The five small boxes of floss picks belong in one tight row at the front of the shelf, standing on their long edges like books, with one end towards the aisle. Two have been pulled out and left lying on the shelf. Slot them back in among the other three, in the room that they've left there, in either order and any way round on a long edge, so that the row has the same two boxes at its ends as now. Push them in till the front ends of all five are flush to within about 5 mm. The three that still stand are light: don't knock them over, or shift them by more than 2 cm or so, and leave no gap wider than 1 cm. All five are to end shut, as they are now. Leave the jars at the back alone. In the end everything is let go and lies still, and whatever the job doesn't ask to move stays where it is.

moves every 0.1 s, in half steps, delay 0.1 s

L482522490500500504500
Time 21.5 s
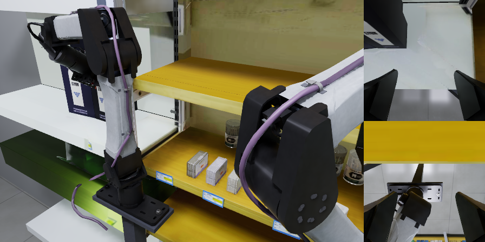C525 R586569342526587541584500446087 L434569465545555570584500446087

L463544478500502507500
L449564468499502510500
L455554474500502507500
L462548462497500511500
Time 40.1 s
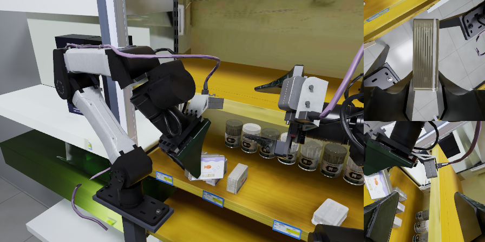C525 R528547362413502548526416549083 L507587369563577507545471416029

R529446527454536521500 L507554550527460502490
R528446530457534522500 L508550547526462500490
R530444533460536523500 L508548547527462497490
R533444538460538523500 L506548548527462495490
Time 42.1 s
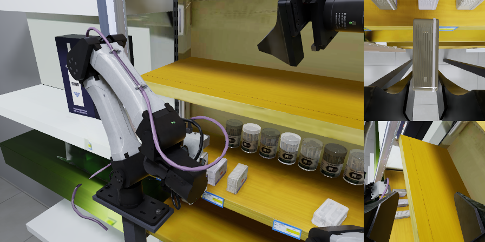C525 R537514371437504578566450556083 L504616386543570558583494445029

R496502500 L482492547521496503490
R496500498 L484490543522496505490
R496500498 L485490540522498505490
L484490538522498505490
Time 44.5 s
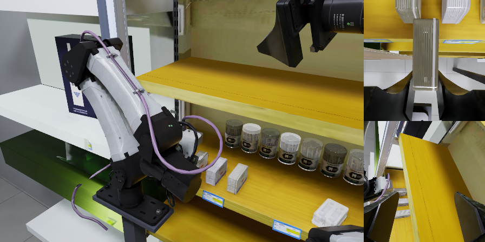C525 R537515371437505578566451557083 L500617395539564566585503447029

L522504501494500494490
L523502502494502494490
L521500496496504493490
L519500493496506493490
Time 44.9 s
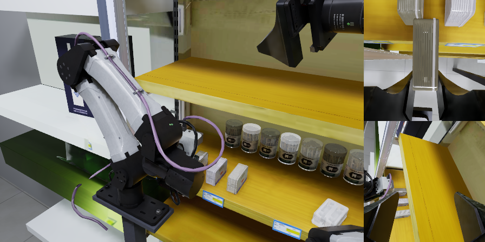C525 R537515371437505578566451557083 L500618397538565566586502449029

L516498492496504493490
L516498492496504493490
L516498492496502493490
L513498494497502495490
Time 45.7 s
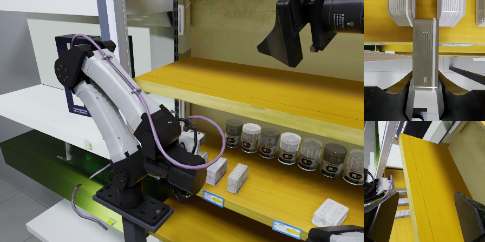C525 R537515371437505578566451557083 L502618395541565564585499447029

hold
hold
L501500506
L504500510503502501490
L504500510
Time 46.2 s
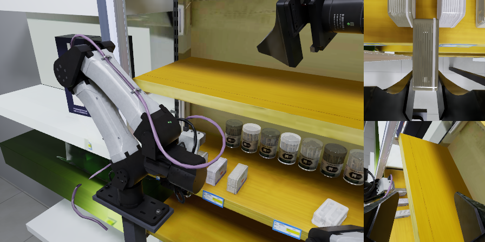C525 R537515371437505578566450557083 L502618396541565564585499447029

L505500508500502500490
L509498506
L510496505
L507498500
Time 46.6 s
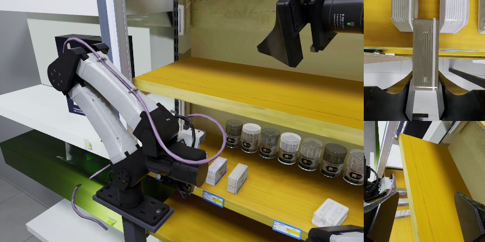C525 R537514371437505578566450557083 L503618398540565565585499448029

L505500497
L504500495
L504500495
L504500495
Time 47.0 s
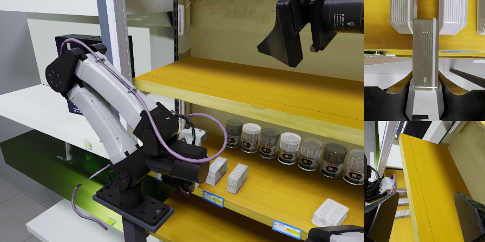C525 R537514371437505578566450557083 L503618398541564565585500447029

L502500496
L502500496
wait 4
L508504497496504500490
L515506498492508503490
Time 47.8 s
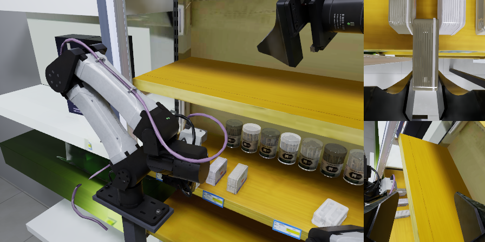C525 R537514371437505578566450557083 L504618398541565564584500446029

L526506505493508500490
L532506510494510499490
L536506515498510497490
L542502518497510492490
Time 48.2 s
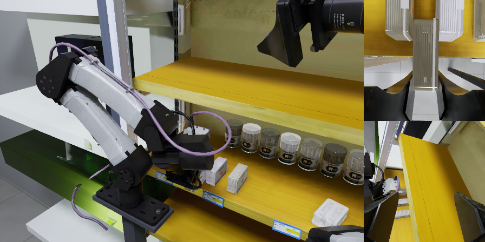C525 R537514371437505578566450557083 L506618401541566563585498447029

L540500520497510492490
L539500521499508494490
L531502516498508497490
L523506514499504498490
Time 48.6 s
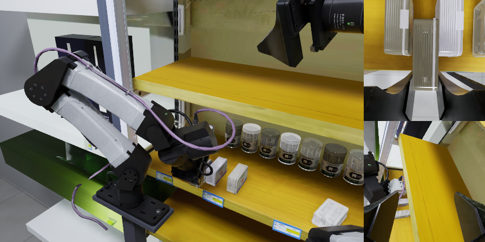C525 R537514371437505578566450557083 L510618406542565564585497447029

L518506506496504498522
L513506499496506498522
L510506494496506498517
L509506492496504498500
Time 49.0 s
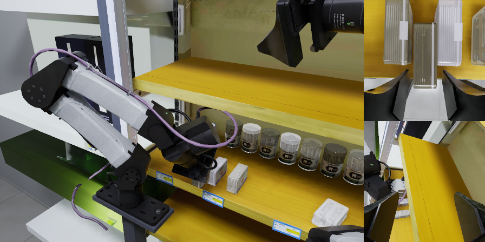C525 R537514371437505578566450557083 L511618408542564564585497447049

L506508494
L507508493496504498500
L483502485497496499500
L460496478500486500500
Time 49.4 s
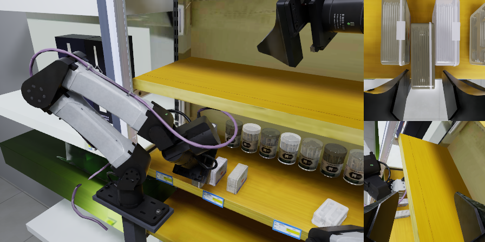C525 R537514371437505578566450557083 L512618407543565563584496446050

L448496469503488505500
L445492473508490509500
L468484490508492505460
L488482503507494503460
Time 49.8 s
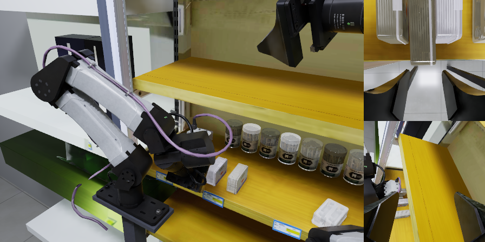C525 R537514371437505578566450557083 L507620399543567560582498443034

L500488512504496500473
L509490511502502499500
L522488520
L531490523501506497500
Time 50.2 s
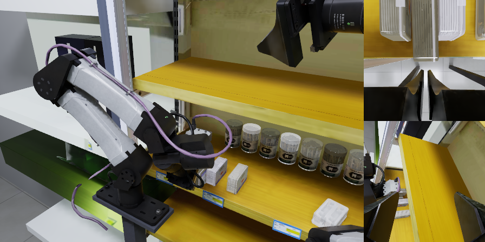C525 R537514371437505578566450557083 L507620401541567561583499445005

L531490519501508494500
L524492516501506494500
L515492517502504496500
L510492520503498498500
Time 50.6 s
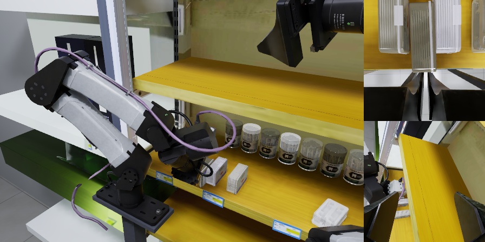C525 R537514371437505578566450557083 L510619404542567561583498445005

L507494519505498497500
L506494517505498497500
L504496518503496498500
L503498517503498501500
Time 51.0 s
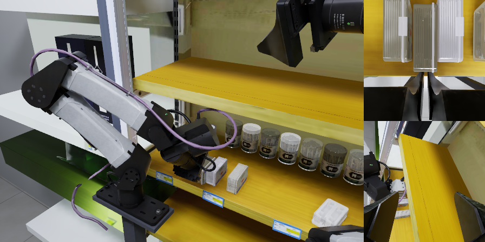C525 R537514371437505578566450557083 L511618407542565563584499446005

L502500515
L503500508
L502500503
hold
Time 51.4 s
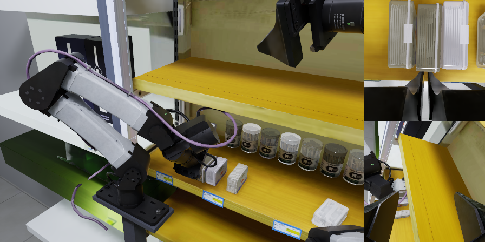C525 R537514371437505578566450557083 L511618410541565564585500447005

hold
hold
hold
hold
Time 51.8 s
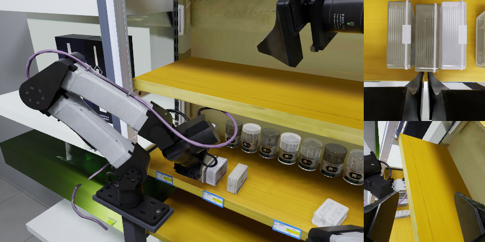C525 R537514371437505578566450557083 L511618410541565564584499446005

L501500502
L502500503
L502500503
hold
L488498481
L475496459
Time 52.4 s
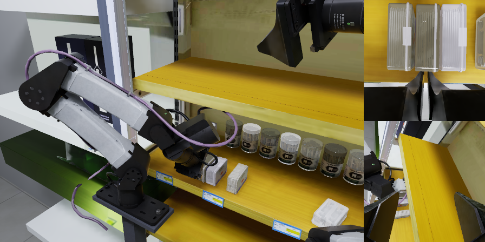C525 R537514371437505578566450557083 L511618410541565564585499447005

L488496446499504503500
L503492451501502502500
L529480460502500496500
L548474460504502491500
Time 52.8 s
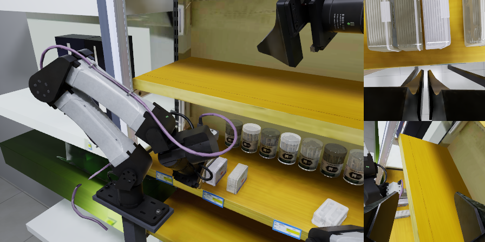C525 R537514371437505578566450557083 L511619401545567559580499440005

L565470453500506486500
L576468448500508481500
L564470460500506481500
L566474454498506482500
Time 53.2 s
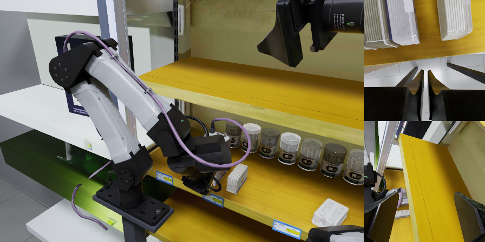C525 R537514371437505578566450557083 L518619393548567556576499435005

L569478448498508485500
L571482444499510487500
L574488437498510489511
L575492434497512492511
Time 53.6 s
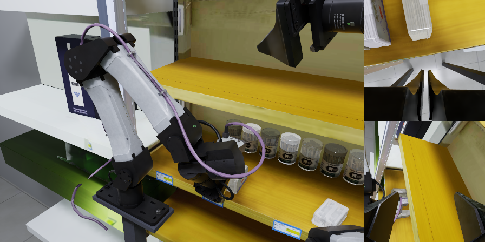C525 R537514371437505578566450557083 L526619386553567552572497431007

L570494435497512495508
L573498436498510497521
L576500433498510501521
L579504430500512504512
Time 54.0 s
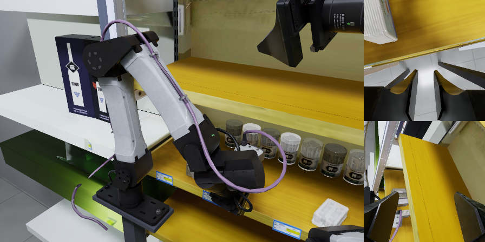C525 R537514371437505578566450557083 L538620377556567549568497427036

L581500437500510504521
L584496445502508503520
L584494453503506505513
L584490464505504504521
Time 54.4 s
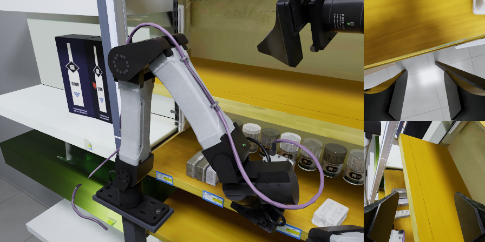C525 R537514371437505578566450557083 L550621370557568547566497425056

L577490476506504506520
L566490489507502507512
L547494499508500509500
L535496504508500509510
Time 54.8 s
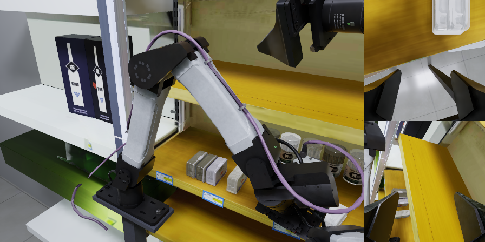C525 R537514371437505578566450557083 L566618364559566546565495424076

L526498505508500509510
L525498506508500509507
L522500505508498509500
L518500506507500507500
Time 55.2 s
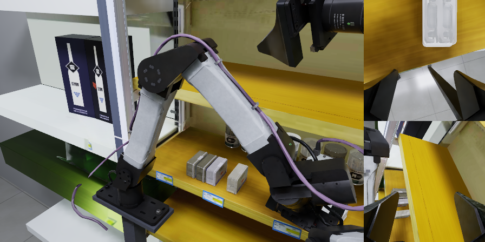C525 R537514371437505578566450557083 L570616364559566547565496424086

L513502506505500508500
L510502508507498507500
L515500505505498508500
L514502503505498508500
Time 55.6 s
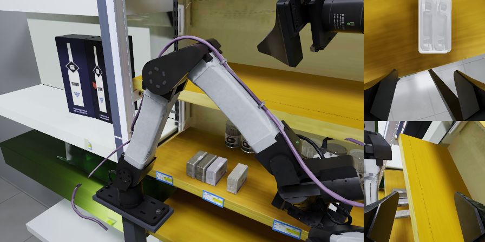C525 R537514371437505578566450557083 L573616365559565548566496425086

L508502505507500507500
L500506504505500508500
L496508505505500508500
L498508504505500508500
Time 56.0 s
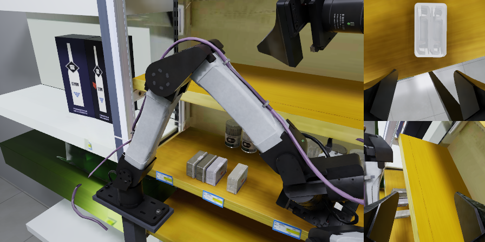C525 R537514371437505578566450557083 L575615365559565548566496425086

L498508504505500508500
L498508504505500508500
L497506502504500507500
L495504503
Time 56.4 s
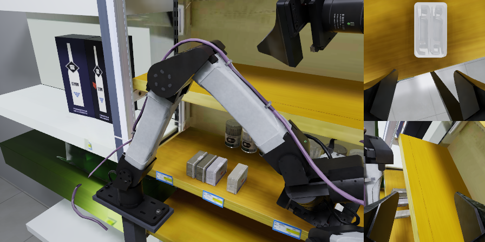C525 R537514371437505578566450557083 L575616365557566549566499425086

L497500502
hold
hold
hold
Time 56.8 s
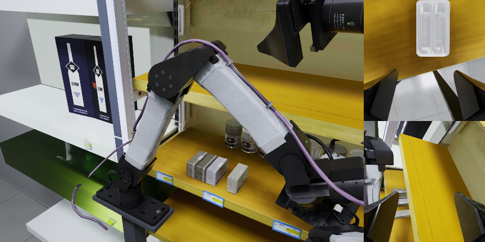C525 R537514371437505578566450557083 L575616365556567549566501425086

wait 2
L525500499500500493500
L549502495500500488500
L559508501497502488500
L562510508493504488500
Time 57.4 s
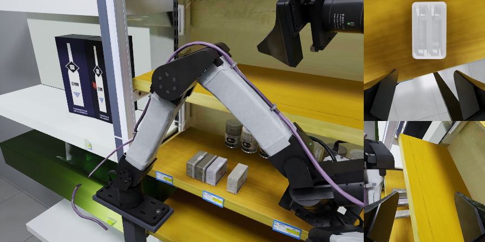C525 R537514371437505578566450557083 L577617365556566549565501424086

L557510519494504490500
L558508521492504491500
L547508511492504491486
L536508501493504493486
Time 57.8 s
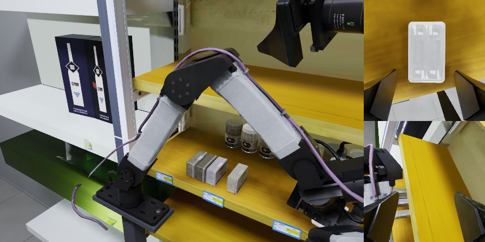C525 R537514371437505578566450557083 L584621371556566550566500425081

L525502491493504493460
L519498486493504493468
L518494487493504493480
L516496488493502493490
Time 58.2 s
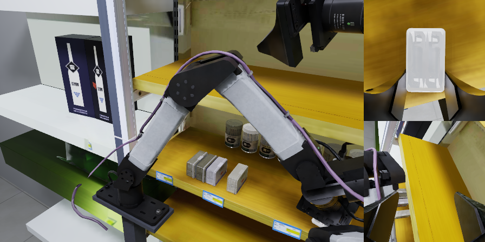C525 R537514371437505578566450557083 L586621371557566549566500425052

L514496489495502492490
L514494489495502492490
L504480495500500496490
L489466502503498501490
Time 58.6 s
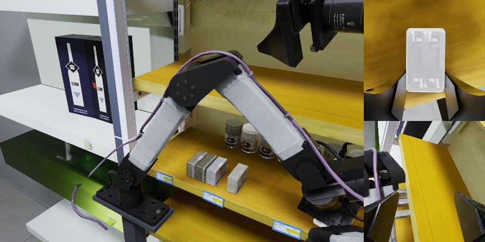C525 R537514371437505578566450557083 L586621371558566549565498424052

L459466495511510498490
L430464487516522495490
L425462486518524491490
L425456481520532487490
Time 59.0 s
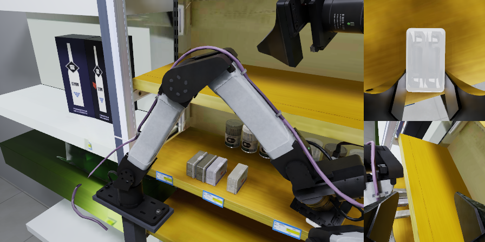C525 R537514371437505578566450557083 L580621371559565548562502421052

L433450483519536481490
L448448492516530480490
L449440494517532478490
L451434493517536475490
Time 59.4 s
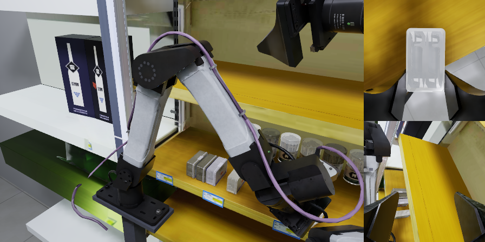C525 R537514371437505578566450557083 L567620370567561542547508412052

L458442493515530479490
R503518498485504507500 L462434496517534478490
R507538493472510513500 L462432496517538475490
R511556491461516517500 L444434502521546477490
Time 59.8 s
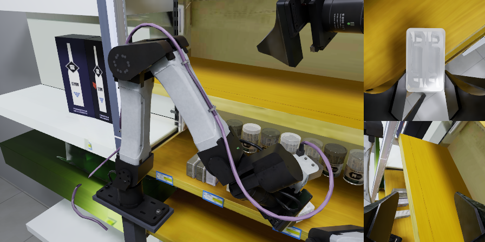C525 R537515371437505577567453557083 L557614371578552535531515406052

R513574487451520519500 L448428497520550476490
R517584489443524519500 L462426493519552474490
R522590491441528518500 L468428490521554473490
R522592491441530518500 L471434487522554475490
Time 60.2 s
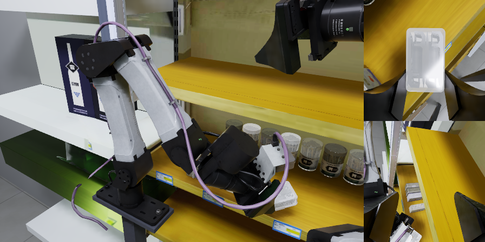C525 R536521368439513578572468561083 L549607373587544523514523404052

R521594489440530517500 L474436485524556473490
R518594484440530517500 L478438488524554473490
R517592482441532515500 L479440489524554473490
R514592482441532515500 L480440484524554471490
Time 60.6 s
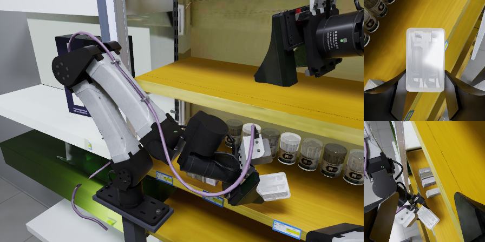C525 R537531366445527579580489560083 L544599373594534505493534406052

R516590480441534515500 L480444479525556472490
R517586482442536513500 L478454476528556473490
R512586478442534513500 L474460474530556476490
R507588477442532513500 L469468470531556478490
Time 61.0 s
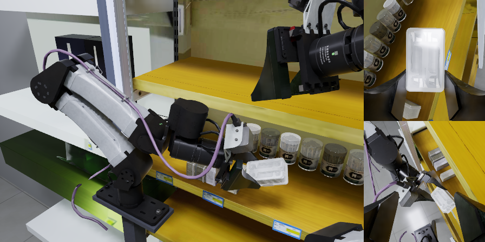C525 R537541363450541576585510551083 L543590374597521488479546414052

R505590478441534511500 L467470466531558478490
R502588477440534509500 L464476466531558481490
R499586475440534509500 L461482463531560481490
R497586476441534508500 L457484458531560481490
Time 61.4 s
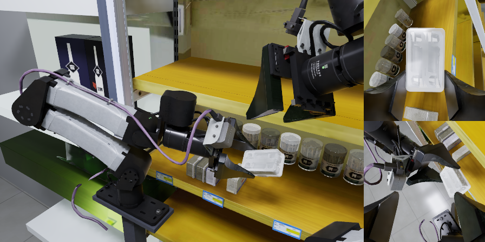C525 R535550359453555569588528538083 L540584374595513470468561427052

R495584473443534507500 L456482457531560481490
R501564478454528503500 L462488458524550485490
R502556480461526501500 L463484460521546485490
R506552482464526499500 L465478463517544482490
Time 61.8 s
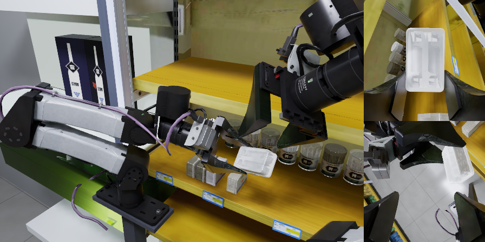C525 R532559356455567560589542520083 L535582372587513452458572445052

R503552479463522497500 L468472471514540482490
R506548482466520495500 L470468471513536480490
R509540487474516493500 L470464471512534481490
R513534490480512491500 L471462473511532479490
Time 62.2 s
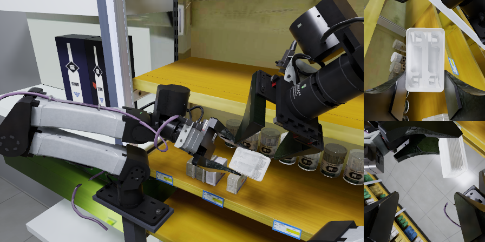C525 R530562354456571555588546510083 L533581371581512443456577453052

R514528492485510491500 L472462478511530479490
R515526493486508490500 L472466478511530479490
R515526493488508489500 L469466477512532481490
R515526493488506489500 L475472478509526485490
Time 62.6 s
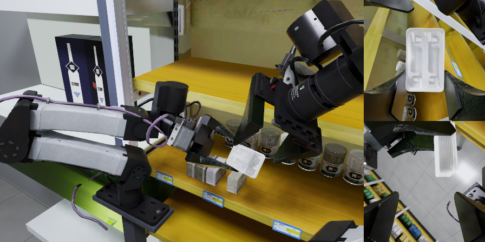C525 R530563353457572554588547507083 L531579371577510437457582461052

R513522494489506490500 L479478478507522489490
R511516498493504493500 L483488477503516493490
R509508499497502495500 L487492482501512497490
R504504500 L489492486501510497490
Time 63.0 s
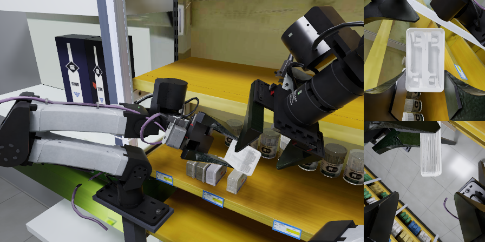C525 R532566352461576551590544503083 L529576370573509432459585467052

L489492486499510498490
L491492489499508498490
L493494493
L495496496
